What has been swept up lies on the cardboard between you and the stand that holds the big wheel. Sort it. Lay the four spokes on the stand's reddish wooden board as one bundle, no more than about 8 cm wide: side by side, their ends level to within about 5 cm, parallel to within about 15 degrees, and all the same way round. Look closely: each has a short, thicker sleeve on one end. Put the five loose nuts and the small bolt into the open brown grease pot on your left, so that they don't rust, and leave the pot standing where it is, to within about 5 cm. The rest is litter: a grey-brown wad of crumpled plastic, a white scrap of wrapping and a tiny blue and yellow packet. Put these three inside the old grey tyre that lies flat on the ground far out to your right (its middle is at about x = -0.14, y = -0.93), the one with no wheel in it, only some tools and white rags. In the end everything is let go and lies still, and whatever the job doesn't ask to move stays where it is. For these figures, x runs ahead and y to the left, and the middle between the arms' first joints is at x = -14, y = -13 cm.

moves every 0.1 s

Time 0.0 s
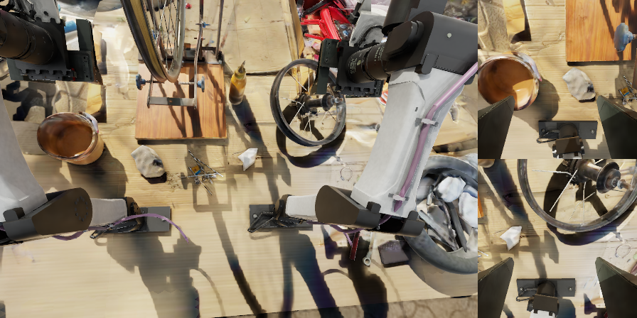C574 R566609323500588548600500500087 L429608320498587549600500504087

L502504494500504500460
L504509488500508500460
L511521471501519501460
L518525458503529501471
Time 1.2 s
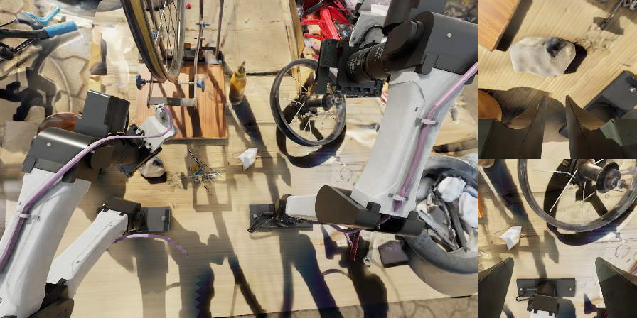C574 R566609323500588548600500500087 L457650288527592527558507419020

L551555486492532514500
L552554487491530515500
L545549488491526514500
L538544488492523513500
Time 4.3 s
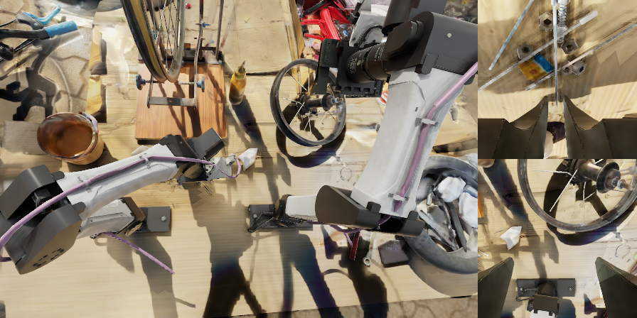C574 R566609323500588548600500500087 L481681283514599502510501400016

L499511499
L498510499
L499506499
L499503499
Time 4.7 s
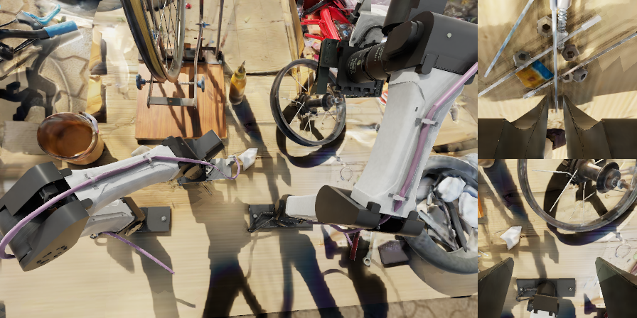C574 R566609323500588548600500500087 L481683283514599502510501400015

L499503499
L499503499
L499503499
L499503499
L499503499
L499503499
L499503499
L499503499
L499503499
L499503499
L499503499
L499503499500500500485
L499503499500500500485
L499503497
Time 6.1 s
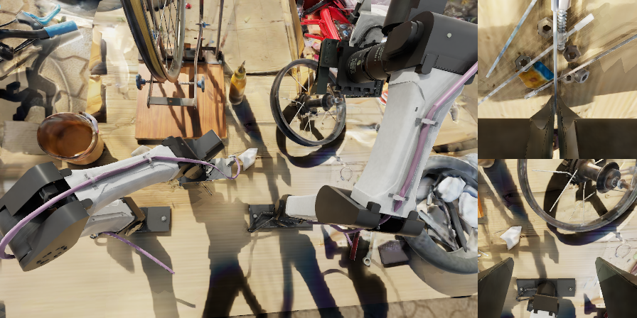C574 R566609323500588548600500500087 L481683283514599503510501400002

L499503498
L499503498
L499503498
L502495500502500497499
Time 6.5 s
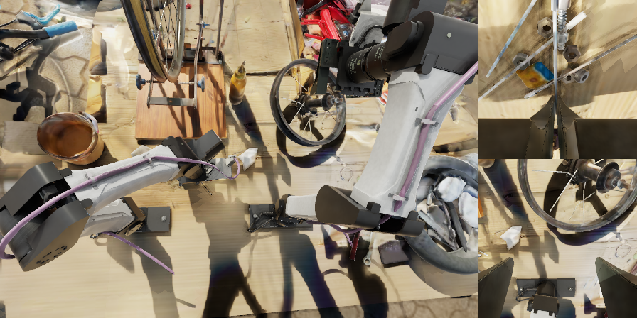C574 R566609323500588548600500500087 L481683283514599503510501400002

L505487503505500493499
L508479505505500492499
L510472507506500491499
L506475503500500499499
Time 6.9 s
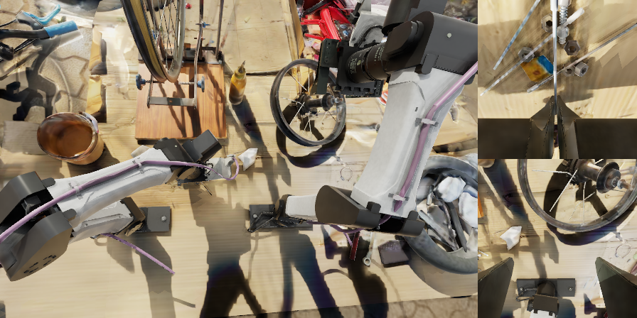C574 R566609323500588548600500500087 L481679283517598505510504401002

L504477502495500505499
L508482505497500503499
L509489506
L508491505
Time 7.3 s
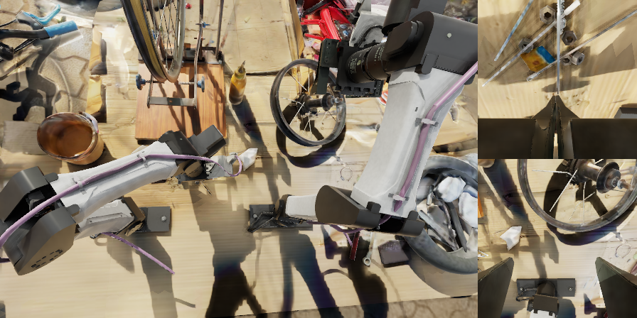C574 R566609323500588548600500500087 L481676283513599501510500400000

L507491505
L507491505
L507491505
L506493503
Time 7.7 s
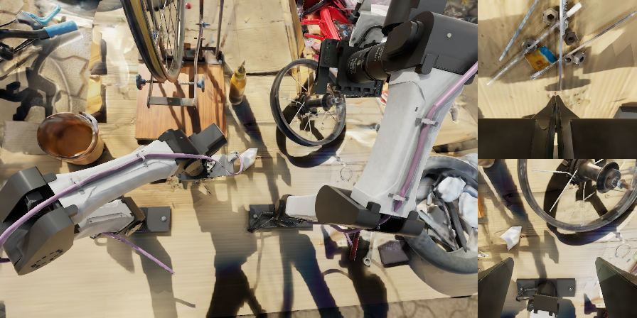C574 R566609323500588548600500500087 L482675284513599502509501400000

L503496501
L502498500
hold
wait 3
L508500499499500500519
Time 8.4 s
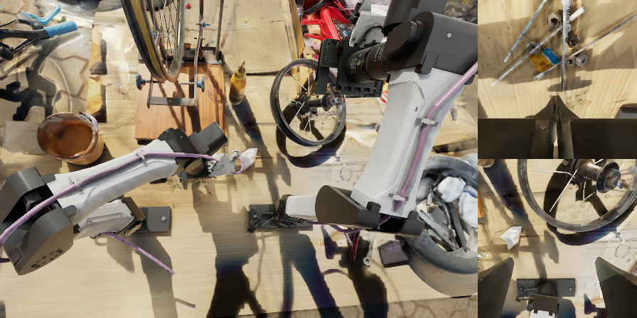C574 R566609323500588548600500500087 L483674285514599502509501400002

L516499499499500500519
L537498498499500500514
L553497497
L558501496500499500500
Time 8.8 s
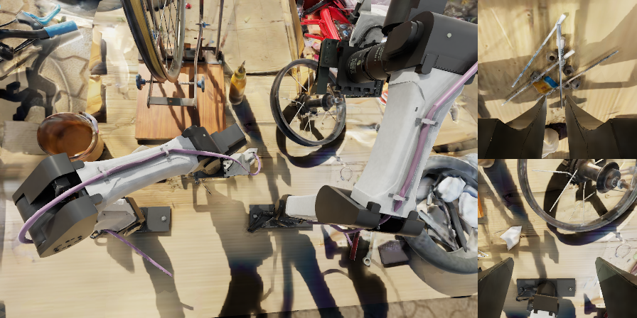C574 R566609323500588548600500500087 L496673285514599501505500400019

L553505496
L535508498500496501500
L521509500501496500500
L508506501502496500500
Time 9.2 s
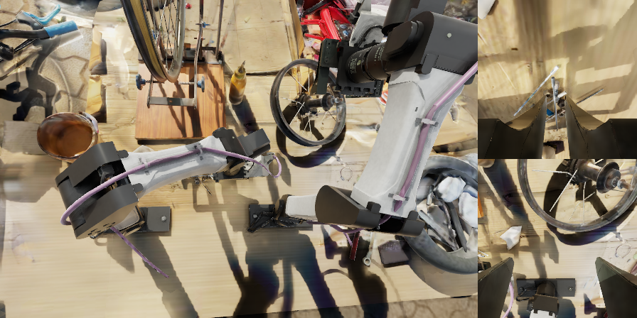C574 R566609323500588548600500500087 L507675284514599500506499400019

L504504501
L502503501
L502502502
L501503502
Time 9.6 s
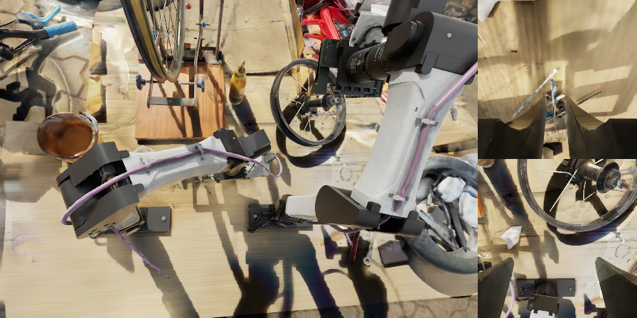C574 R566609323500588548600500500087 L508675284514599500508499400019

L502502502
L501502501
L500502501
hold
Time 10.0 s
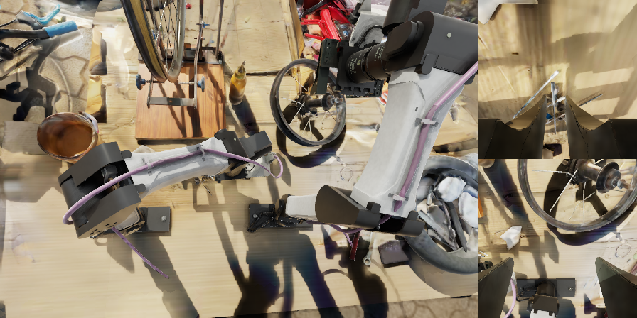C574 R566609323500588548600500500087 L508675284514599501508500400019

hold
hold
hold
L501503501
L502506502
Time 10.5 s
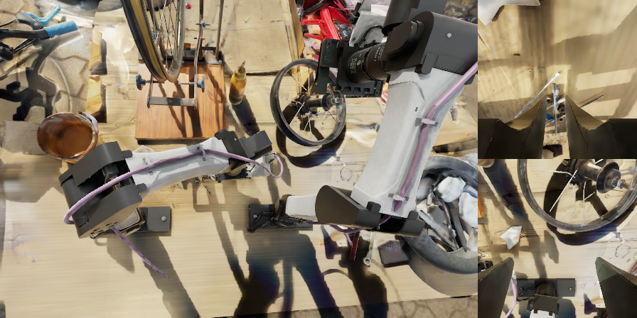C574 R566609323500588548600500500087 L509676285514599502509501400019

L501507502
L500506501
L499504501
L498503500
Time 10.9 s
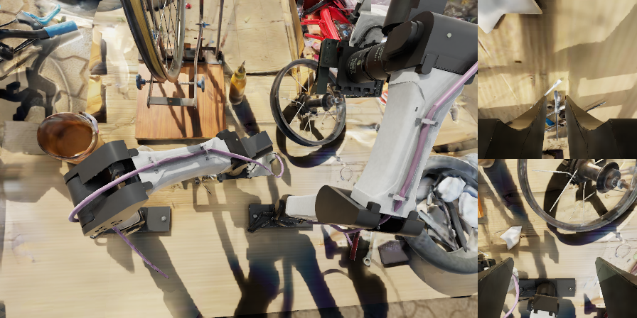C574 R566609323500588548600500500087 L509677285514599502509501400019

L497502500
L497502500
L497502500
L497501500
L497501500
L497502500
L497505500
L497508500
L496510499
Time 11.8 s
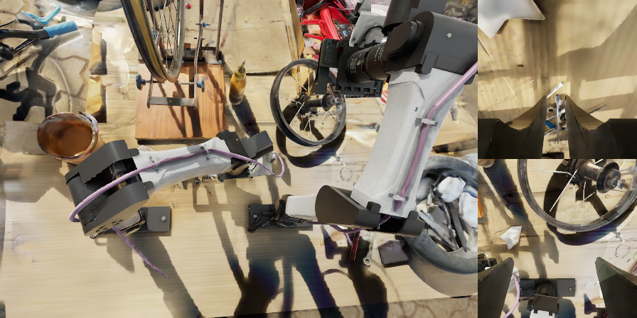C574 R566609323500588548600500500087 L510678286516599503509501400019

L494512498
L494509498
L494506498
L495505498499500502481
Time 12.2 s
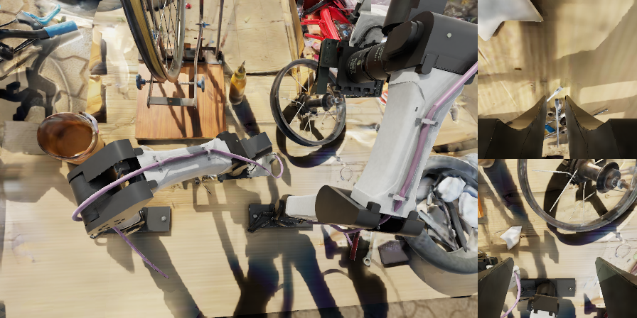C574 R566609323500588548600500500087 L510680286515599502509501400019

L495504498499500502481
L495504498499500502494
L495504499
L495504499
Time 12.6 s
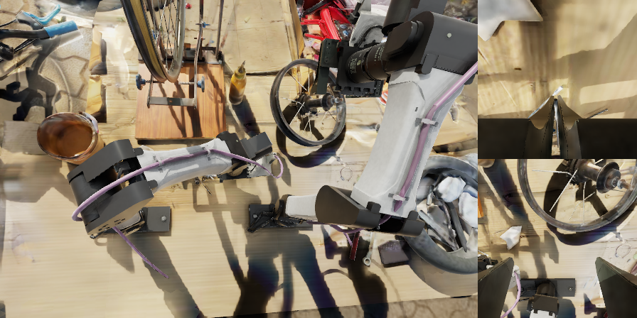C574 R566609323500588548600500500087 L510680286515599502509501400003

L496504498
L499495499501501498498
L501485501502501495498
L505476503503500493498
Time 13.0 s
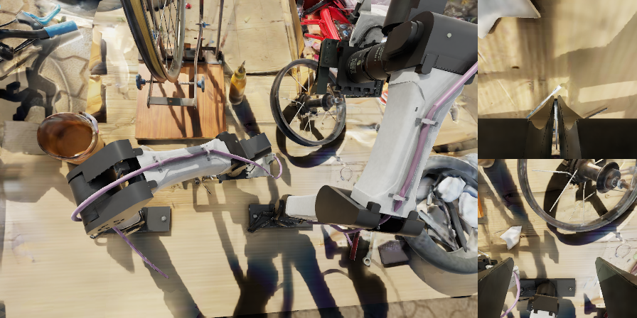C574 R566609323500588548600500500087 L509680285515599502508501400003

L509468504504500492498
L508468504501500497498
L508471504499500501498
L513476507
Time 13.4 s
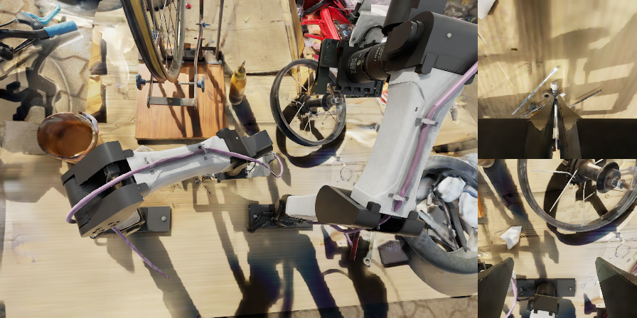C574 R566609323500588548600500500087 L507675284511599500508499400003

L514485507501501497498
L511489505502500497498
L510489505502500496498
L511488505502500496498
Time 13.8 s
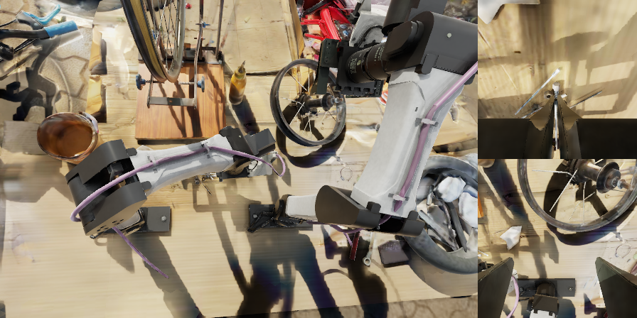C574 R566609323500588548600500500087 L509674285511599500508499400003

L510488505502500496498
L509490504501500496498
L505494502
L502496501
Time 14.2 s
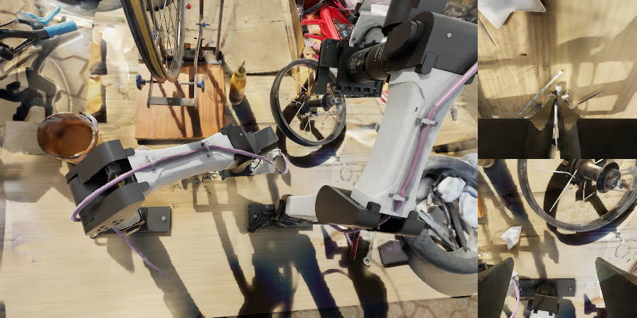C574 R566609323500588548600500500087 L510672286513599501508500400003

L501497501
L501497500
L501497500
L501497500
L501498500
L501498500
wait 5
L497498508504501499498
L495497515508502499498
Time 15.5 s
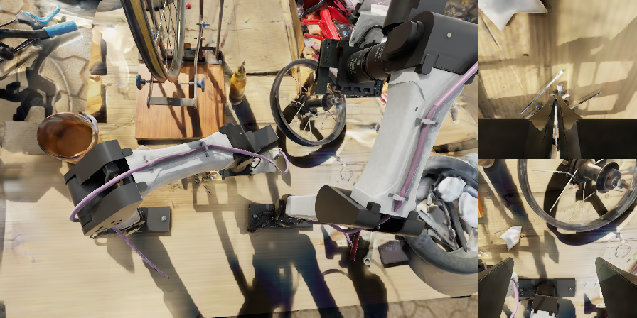C574 R566609323500588548600500500087 L511671287515599502508501400003

L486496536518505499498
L478497554527507500498
L464501568535507504498
L457504575540507508498
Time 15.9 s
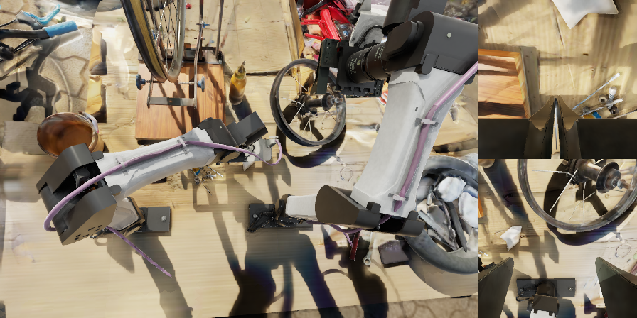C574 R566609323500588548600500500087 L510667301525594524505523403003

L454510576541505512498
L452515573540503516498
L456521557532500518498
L460526541523499519498
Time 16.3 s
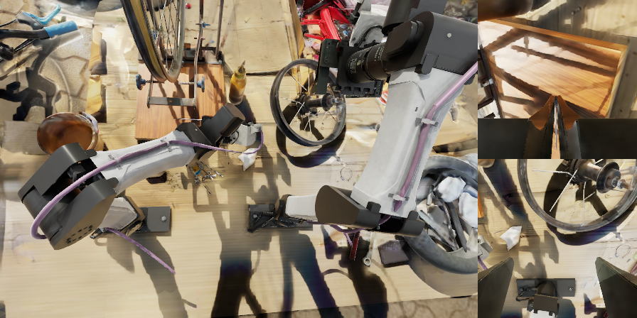C574 R566609323500588548600500500087 L500667328525571566504567426003

L471530523512499517498
L477535510503499515498
L482531501499499512498
L486527498499499509498
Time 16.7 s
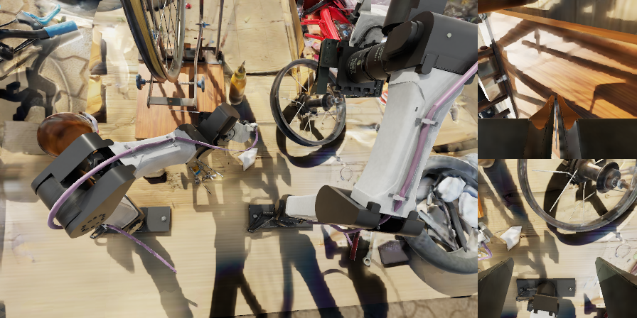C574 R566609323500588548600500500087 L497670334520567571498573432003

L487524496498498508498
L487523494498498507498
L487522494498498507514
L487521494497498506509
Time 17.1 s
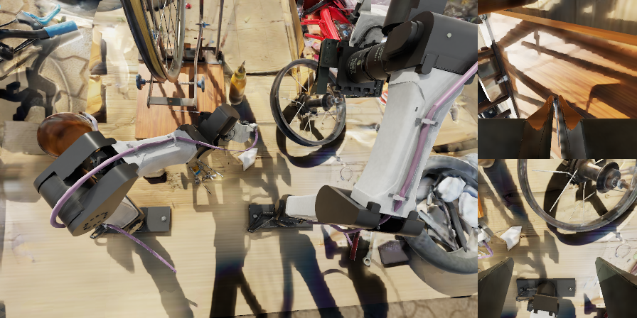C574 R566609323500588548600500500087 L497671335519567572497573432009

L487521494497498506506
L487521494497498506500
L489518495498498505500
L493510497499498503500
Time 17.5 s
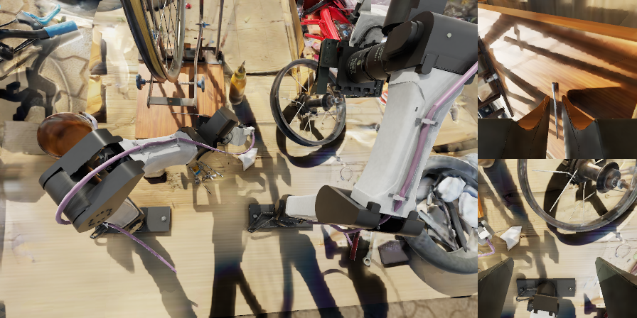C574 R566609323500588548600500500087 L494676333515570570495571430012

L497503499
hold
hold
hold
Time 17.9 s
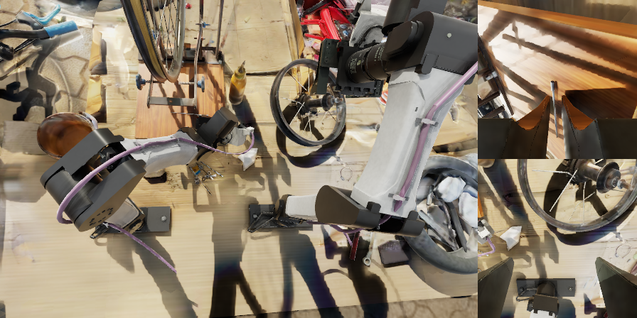C574 R566609323500588548600500500087 L493676333514570571495572430012

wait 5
L500497495
L500494492499501500500
L499490477494507503508
L499485462490513505508
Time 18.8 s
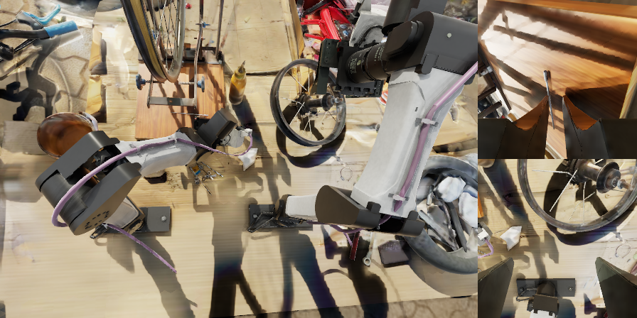C574 R566609323500588548600500500087 L490676329510574567491568427016

L512479448485523504505
L525475442482531502500
L529478435478536503500
L532480432476538503500
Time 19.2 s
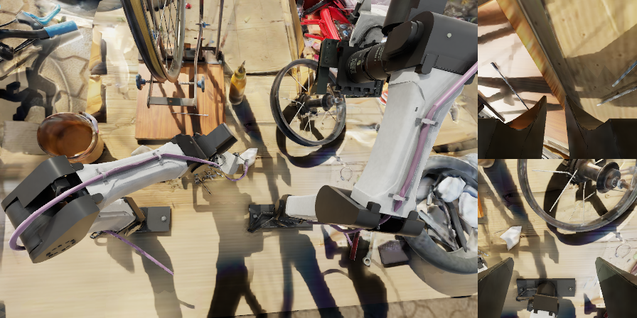C574 R566609323500588548600500500087 L490674307512590541463542417019

L532482428473539502500
L531485424471538502500
L530489430472534500500
L530494437475529498500
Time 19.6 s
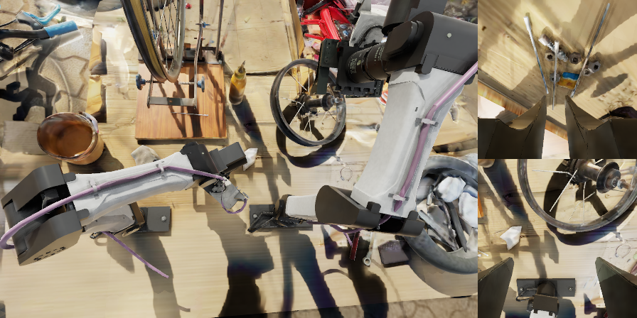C574 R566609323500588548600500500087 L494673284510599506433512427019

L518504454480521499500
L506511465485514501500
L504506480491509500500
L503503485494507499500
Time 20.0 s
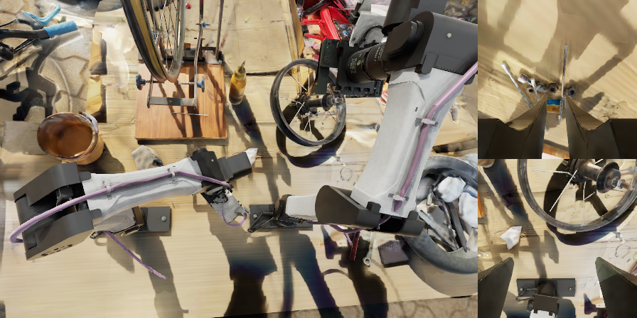C574 R566609323500588548600500500087 L496676276508599493425502433019

L503500490495505498500
L503499491496505498500
L503499492496505498500
L503499493497505499500
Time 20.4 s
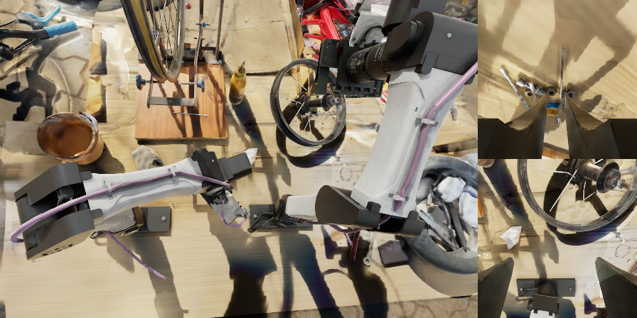C574 R566609323500588548600500500087 L496676275509599491424501435019

L503498494497504499500
L502498496498503499500
L503498498
L502498499
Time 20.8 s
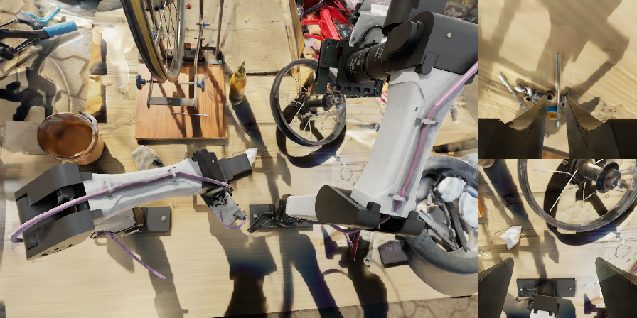C574 R566609323500588548600500500087 L497676273509599488422499437019

L502498500
L501498501
L501498501
L502498501
L502498501
L502498501
L502498501
L502499501
L502498501
L500503501
L498508502
L496511501
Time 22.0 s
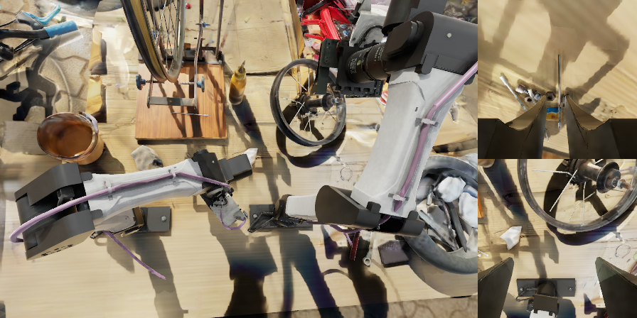C574 R566609323500588548600500500087 L497677273510599488422500437019

L494513500
L491512499
L492509500
L492508500
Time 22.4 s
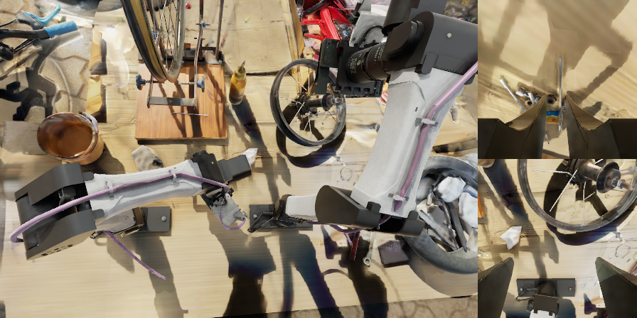C574 R566609323500588548600500500087 L497678273510599489422501437019

L493508500
L493508500
L493508500
L494506500
L496504500
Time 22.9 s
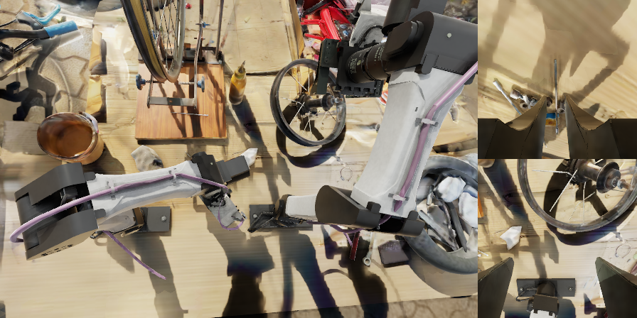C574 R566609323500588548600500500087 L496679273509599488422500438019

L498506501
L499508501
L498509500
L497510500
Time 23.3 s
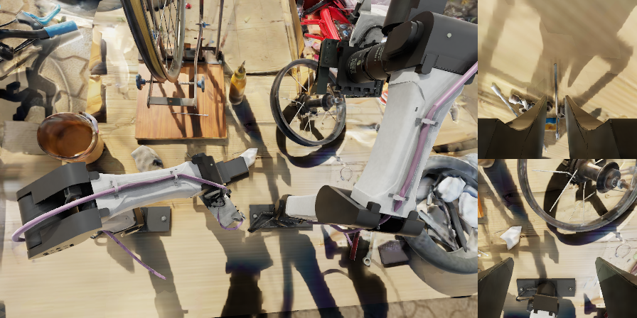C574 R566609323500588548600500500087 L496681273510599488422500438019

L498507500
L498504500
L499502501500500501481
L499502501500500501481
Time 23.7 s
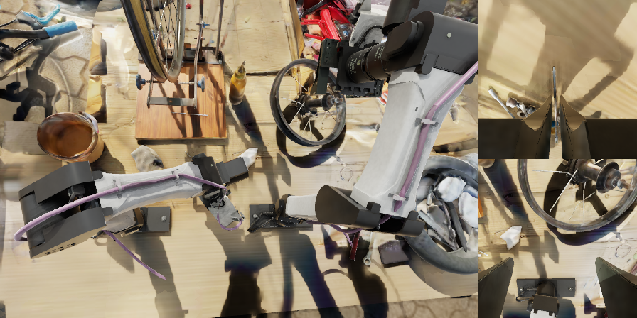C574 R566609323500588548600500500087 L496682273509599488422500438004

L499502501500500501494
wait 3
L503493502502499497499
L506485503503499493499
L509477504504499491499
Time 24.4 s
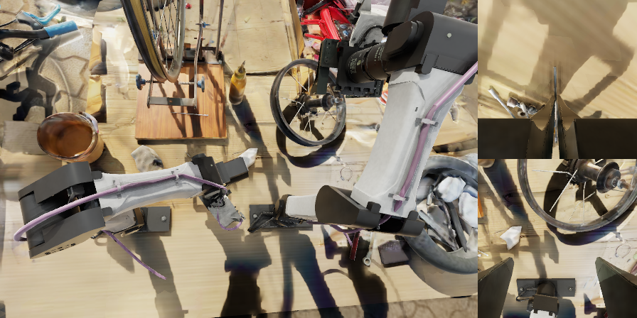C574 R566609323500588548600500500087 L496681273510599489421501438002

L511469505504499490499
L507472503501499498499
L504476503499499505500
L508481504499499503499
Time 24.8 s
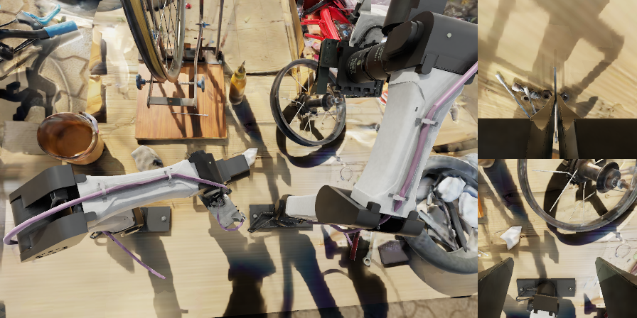C574 R566609323500588548600500500087 L496676273508599488421499438002

L509488504
L507490504
L507490504502499497499
L507490504502499497499
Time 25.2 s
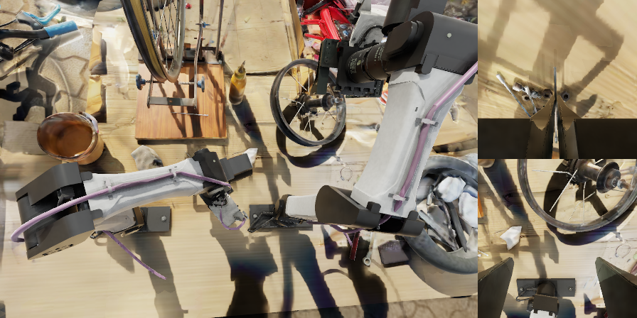C574 R566609323500588548600500500087 L496676273507599487422497438002

L507490504501499497499
L506491503
L504494502
L502496501
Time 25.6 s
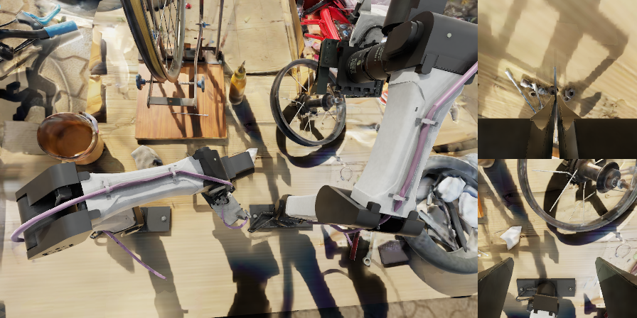C574 R566609323500588548600500500087 L498674274508599488422499438002

L501497500
L501498500
hold
hold
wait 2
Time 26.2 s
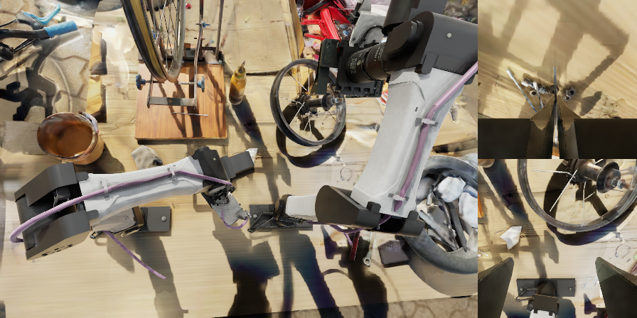C574 R566609323500588548600500500087 L498673274509599488422500438002

hold
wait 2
L499499501500496500499
L498499502500492499499
L497497506499480497499
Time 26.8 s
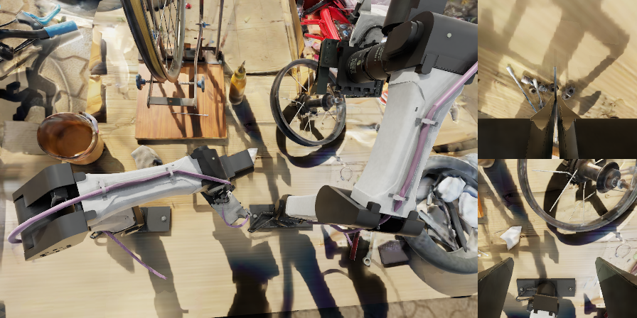C574 R566609323500588548600500500087 L497673275510599489425500434002

L494496509498470496499
L493497509496460495499
L491499508493455494499
L490502504491452495499
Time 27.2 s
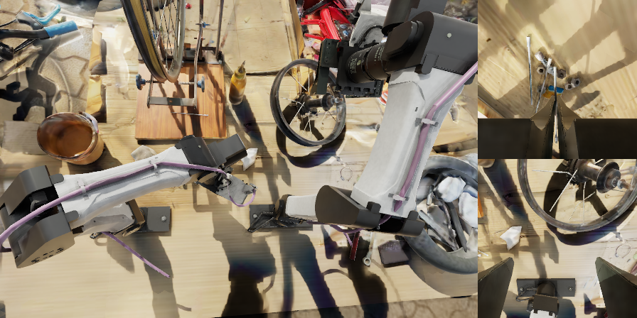C574 R566609323500588548600500500087 L496669281523597495457506410002

L488505501489452495499
L489508499487451495499
L489509498486451495499
L490511497485451494499
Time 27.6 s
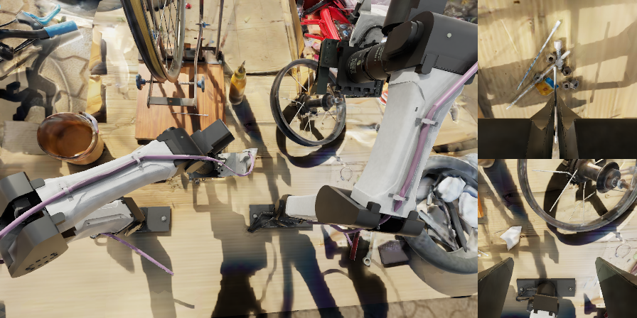C574 R566609323500588548600500500087 L494668285532595502507500400002

L491512496485451494499
L493512495485451493499
L494512495485451493499
L494512495484450492499
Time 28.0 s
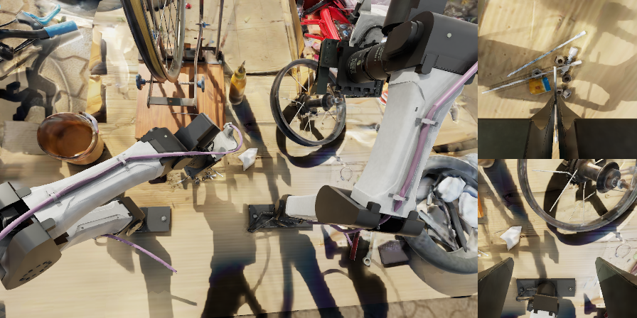C574 R566609323500588548600500500087 L492670287540591512553487416002

L494512496484450492499
L494511497485450492499
L494511499486450492499
L492510504487449492499
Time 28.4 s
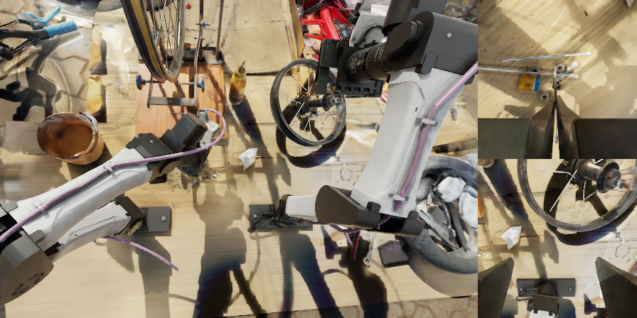C574 R566609323500588548600500500087 L491670288543588522583470454002

L490510507488448492499
L489510511490448493499
L488509514492448493499
L486509520494447492499
